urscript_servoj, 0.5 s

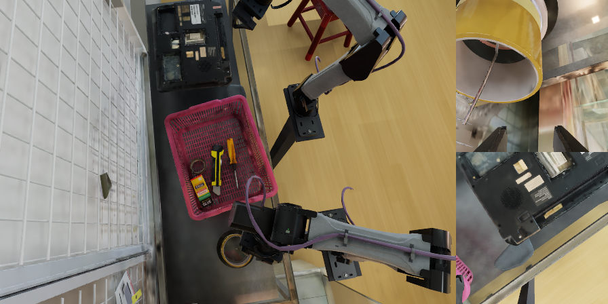R joints -50 73 89 -78 -7 -12, 193 -426 310, 39 -28 -88, -59 -81 -1, 89. L joints -23 80 66 -67 -27 101, 272 201 182, 30 37 -88, -84 53 -6, 26. Camera 324 130 928, -4 -27 -96, -99 16 0
servoj([-0.8700, 1.2769, 1.5606, -1.3673, -0.1144, -0.2050]) # right
rq_move(1) # right
servoj([-0.3967, 1.4029, 1.1577, -1.1771, -0.4796, 1.7651]) # left
rq_move(180) # left

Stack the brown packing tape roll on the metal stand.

rq_move(0) # right
servoj([-0.5347, 1.3078, 1.2326, -1.4284, -0.3791, 1.7505]) # left
rq_move(178) # left
